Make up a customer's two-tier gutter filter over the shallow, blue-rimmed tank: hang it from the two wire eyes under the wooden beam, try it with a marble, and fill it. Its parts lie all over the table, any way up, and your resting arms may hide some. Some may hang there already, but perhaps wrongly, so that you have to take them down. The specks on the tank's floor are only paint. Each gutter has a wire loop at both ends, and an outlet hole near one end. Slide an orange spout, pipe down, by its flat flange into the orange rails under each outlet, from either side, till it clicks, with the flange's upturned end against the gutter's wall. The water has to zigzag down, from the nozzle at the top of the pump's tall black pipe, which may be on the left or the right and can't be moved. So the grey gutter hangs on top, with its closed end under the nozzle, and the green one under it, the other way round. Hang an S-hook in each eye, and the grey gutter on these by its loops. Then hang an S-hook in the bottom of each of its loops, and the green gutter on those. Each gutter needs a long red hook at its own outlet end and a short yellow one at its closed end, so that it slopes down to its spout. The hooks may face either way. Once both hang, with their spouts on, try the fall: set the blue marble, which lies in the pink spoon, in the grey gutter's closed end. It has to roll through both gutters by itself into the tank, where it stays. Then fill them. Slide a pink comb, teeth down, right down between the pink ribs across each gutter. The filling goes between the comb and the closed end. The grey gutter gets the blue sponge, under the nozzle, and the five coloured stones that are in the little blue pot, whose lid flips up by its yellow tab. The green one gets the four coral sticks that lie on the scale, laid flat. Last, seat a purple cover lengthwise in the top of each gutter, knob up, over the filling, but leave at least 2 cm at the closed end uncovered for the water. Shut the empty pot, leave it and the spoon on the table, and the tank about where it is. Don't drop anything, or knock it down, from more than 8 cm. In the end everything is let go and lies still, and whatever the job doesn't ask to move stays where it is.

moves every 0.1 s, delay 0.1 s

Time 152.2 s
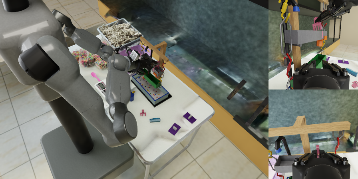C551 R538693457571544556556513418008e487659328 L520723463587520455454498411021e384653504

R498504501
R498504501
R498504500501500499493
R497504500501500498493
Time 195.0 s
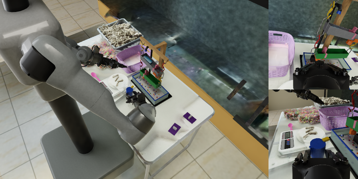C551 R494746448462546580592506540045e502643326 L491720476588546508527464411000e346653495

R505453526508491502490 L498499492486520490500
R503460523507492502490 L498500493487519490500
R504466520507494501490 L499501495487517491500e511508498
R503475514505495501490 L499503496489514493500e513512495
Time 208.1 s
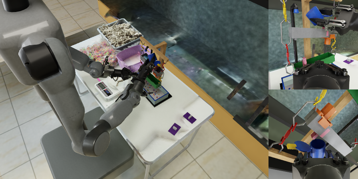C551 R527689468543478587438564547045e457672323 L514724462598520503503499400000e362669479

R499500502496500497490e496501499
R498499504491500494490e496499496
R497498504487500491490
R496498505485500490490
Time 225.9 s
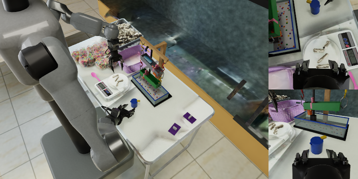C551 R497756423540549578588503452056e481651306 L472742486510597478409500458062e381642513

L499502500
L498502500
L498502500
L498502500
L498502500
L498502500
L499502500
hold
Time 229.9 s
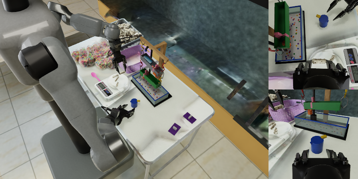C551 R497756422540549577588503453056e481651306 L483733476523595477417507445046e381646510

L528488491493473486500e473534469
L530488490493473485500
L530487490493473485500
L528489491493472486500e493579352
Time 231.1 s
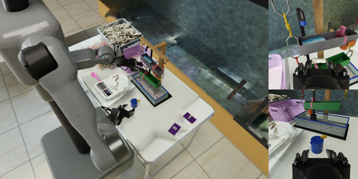C551 R497756422540549577588503453056e481651306 L522717472579555527530503405046e375679435

L523516491496482491500
L519527493497486493500e524500518
L511529497498491496500e519499518
L507522498500495498500
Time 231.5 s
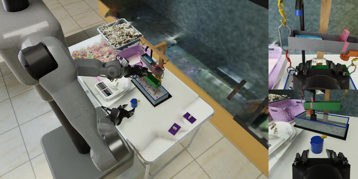C551 R497756422540549577588503453056e481651306 L530723469577547544553491416046e382679439

L503510501
L502503499e504500505
L503498500e502500506
L502498501
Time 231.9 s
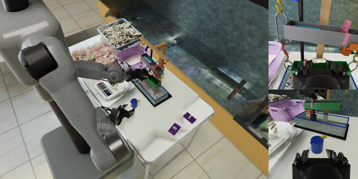C551 R497756422540549577588503453056e481651306 L531727469576546547556491418046e385679441

hold
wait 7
L500502501500500499490
L499505502
L499509501e502499518
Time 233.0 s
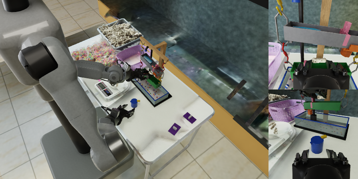C551 R497756422540549577588503453056e481651306 L531727470576545547556490418046e385679443

L500510500e504499523
L501504500501501500514
L501501498500501500507
L501500499500501500505
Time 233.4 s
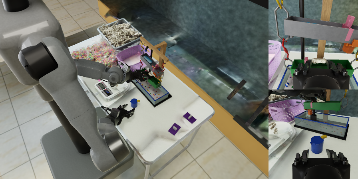C551 R497756422540549577588503453056e481651306 L531730470576545547556490418051e386678448

hold
hold
hold
hold
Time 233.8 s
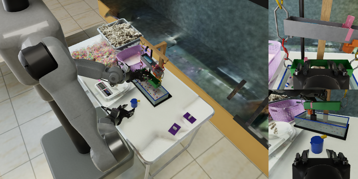C551 R497756422540549577588503453056e481651306 L531730470576545546556490417054e386678449

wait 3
R501497500498494500500 L495493497
R501494501496489499500 L491486494
R510487499494481496500 L485484490
R510484501492475496500 L481484487e485499515
R516481499491473495500 L474487489e480498521
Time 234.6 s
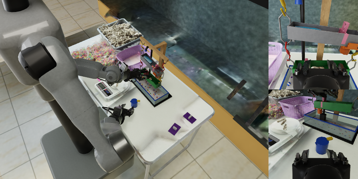C551 R495754423523554581596501473056e486645304 L527726467576545546556490418054e381679449

R517479501492472494500 L473486492
R515481504491471494500 L465492506
R512482509491471494500 L457499519
R507482520492472494500 L453502530
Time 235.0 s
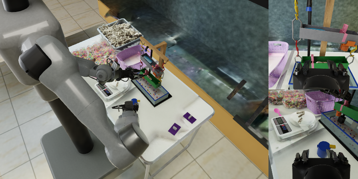C551 R496748424492565576599495515056e496633304 L514723467577545546555491417054e370677456

R503486525492472494500 L455501529e457487524
R495489536492471495500 L455501528e457484522
R491491544492471495500 L455502529
R484493554493471496500 L455502529
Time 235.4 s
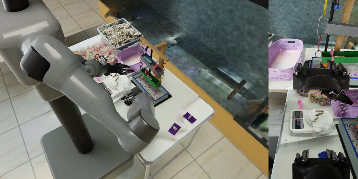C551 R493745433468575557583494555056e505632316 L496724479577545546555491417054e352672466

R479496559493471496500 L454502530
R477497560493472496500 L457502527
R477497558493473496500e511500595 L460502526e466477509
R481497550495478496500e503496584 L467501521e472481505
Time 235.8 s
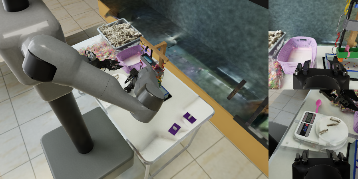C551 R484745452453582531555500583056e512636345 L478725491577545546555490417054e337663473

R484497543496481496500 L471501519
R489499529496486497500 L480501513
R492499523497490498500 L485501510
R497500512499495499500 L492500504
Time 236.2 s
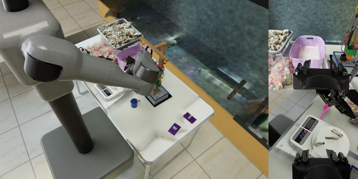C551 R477745466450586514534504594056e511635371 L468726497577545546555490417054e329656475

R501500506 L497499501
R503500500
R503500500
R502499500
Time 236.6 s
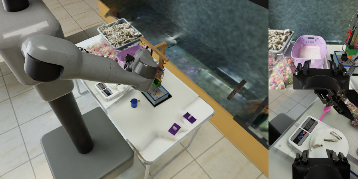C551 R477745468450586513531504595056e510635375 L467726498577545546555490417054e328655476

R502499500
R502499500
R503499500
R503500500
R502500500
R502500500
hold
R502500500
R502500500
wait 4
R496506499500498500500
R491512499500495500500
R486517500500495500500
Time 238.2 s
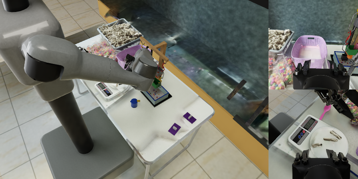C551 R477746468451586512529503596056e509635376 L467726498577545546555490417054e328655476

R483520501500496501500
R485519501
R488517501
R490512501
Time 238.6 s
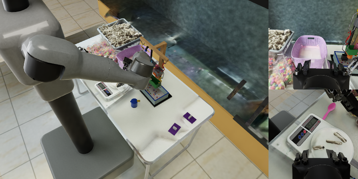C551 R473752469450586510525503597056e506638380 L467726498577545546555490417054e328655476

R492510501
R494506501500500500494
R496503500500501500494
R497501500500501500488
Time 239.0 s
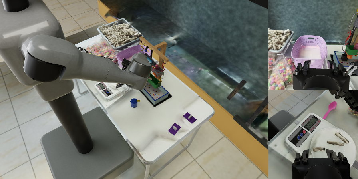C551 R471755469450586510525503597053e504640381 L467726498577545546555490417054e328655476

R497501499500500501488
R498501499500500501488
R498501499499500500488
R497501499499500500488
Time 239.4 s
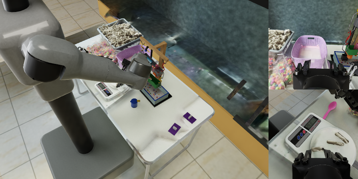C551 R471755469450586510525503597040e504640381 L467726498577545546555490417054e328655476

R497501500500500500494
R497501500500500501494
R497501499500500501494
R497501499500500500504
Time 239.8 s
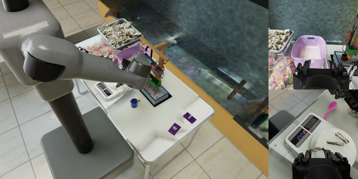C551 R471755469450586510525503597040e504640381 L467726498577545546555490417054e328655476

R497501499
R498501499
hold
hold
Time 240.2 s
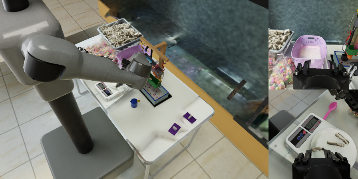C551 R471755469450586510525503597040e504640381 L467726498577545546555490417054e328655476

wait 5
R498490500
R498480500
R505466501502506501500
R515458502504513501500
R527464497507521501500
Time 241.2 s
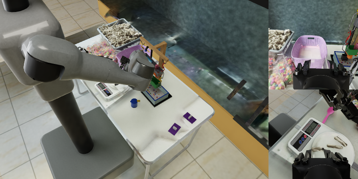C551 R470747469450586513531503595040e508638375 L467726498577545546555490417054e328655476

R534471495509527500500
R536477490508530500500
R533478489508530501500
R532478490509530501500
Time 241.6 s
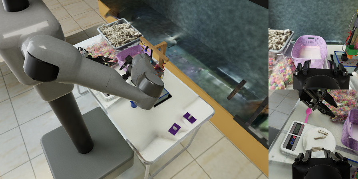C551 R483736468461583541564493576040e513635352 L467726498577545546555490417054e328655476

R532479489509530501500
R530482489509530501500
R530484490509530501500
R529488490508529502500e485506467
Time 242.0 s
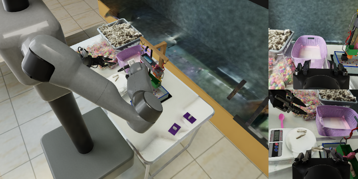C551 R498728465485576564590484540040e508638331 L467726498577545546555490417054e328655476

R529490490508529502500e485507475
R530493491508529501500
R528496492509529501500
R526499493509529501500
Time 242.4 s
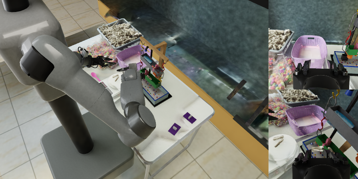C551 R512724461515567573598482497040e501642322 L467726498577545546555490417054e328655476

R525501494509529502500
R523502497509529502500
R526504497509530502500e478529516
R524504498510528502500e479528521
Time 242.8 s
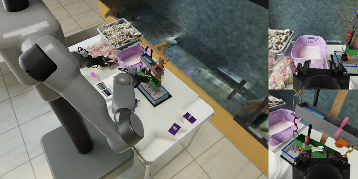C551 R525724457546558567587486454040e492652322 L467726498577545546555490417054e328655476

R524504498509526501500
R520504499507523501500
R515503501506519502500
R511501502505514502500
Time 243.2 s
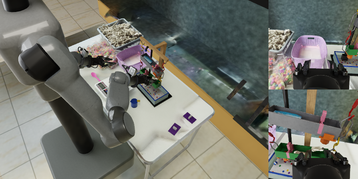C551 R534726454567552553565492425040e484662330 L467726498577545546555490417054e328655476

R509501502504510501500
R504500502503505500500
R501500502
hold
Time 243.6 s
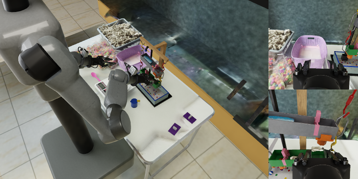C551 R537726454572550547556496417040e481666334 L467726498577545546555490417054e328655476

R501499502
R501499502
R501498502
R501498502
R501498502
R501498502
R501498502
R500498502
R500499502
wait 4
R502501503499500501490
R503502507499499502490
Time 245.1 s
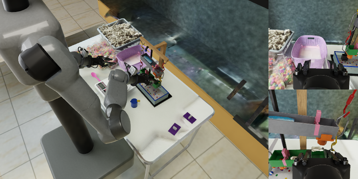C551 R537726455572550547556496417040e480666335 L467726498577545546555490417054e328655476

R503505506
R502508501
R500511499
R499511499
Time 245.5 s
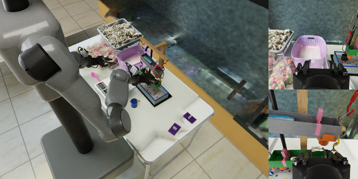C551 R538728456571551547557497418039e481666336 L467726498577545546555490417054e328655476

R498507499499500500514
R498505499499500500508
R497503499499500500505
R498502499
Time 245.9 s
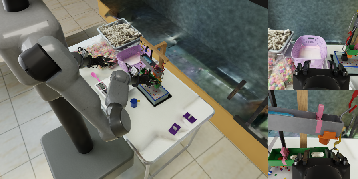C551 R538730456572551547557497418047e480666337 L467726498577545546555490417054e328655476

R498502499
R498502499
R498502499
R498502499
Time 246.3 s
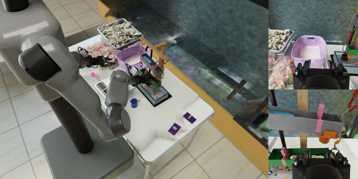C551 R538730456572551547557496418047e480666337 L467726498577545546555490417054e328655476

hold
hold
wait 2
R496492497 L495498507
R491484494 L491495514
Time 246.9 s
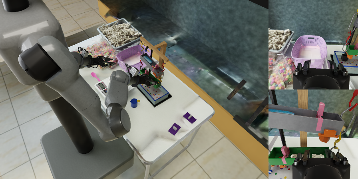C551 R538730456572552547557496418047e480666336 L467726498577545546555490417054e328654476

R484481491 L487493521
R481483487 L486492522
R471491492499493501521 L488494518
R463497498498485502521 L491495514
